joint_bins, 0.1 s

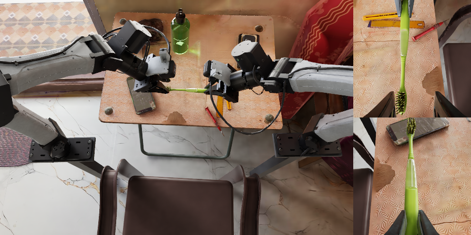R joints 54 77 39 -8 -22 -19, 154 -79 111, 8 74 -67, 99 -13 -3, 12. L joints -53 87 61 -30 29 33, 158 53 145, -10 -67 -73, -99 10 5, 37. Camera -219 15 886, 34 1 -94, -2 -100 -2

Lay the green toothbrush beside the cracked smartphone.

128 128 128 129 128 128 18 128 128 128 128 128 128 92
